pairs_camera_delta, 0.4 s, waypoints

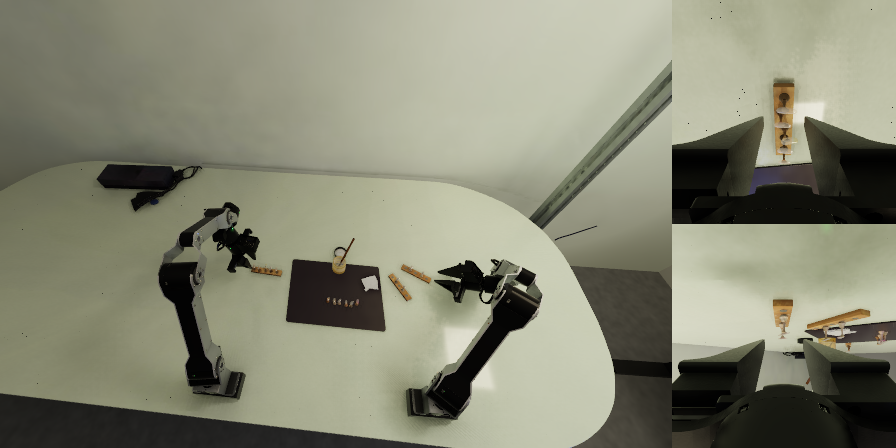R 363 186 954, -75 -2 66, -50 66 -56, 38. L -301 137 969, 23 64 74, 14 -77 62, 36. Camera 905, 3 -63 -78

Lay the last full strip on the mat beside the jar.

R: grip=+1 | L: position x=-1 y=+24 z=+30 rotation rx=-0.1 ry=+0.0 rz=+0.0 grip=+1
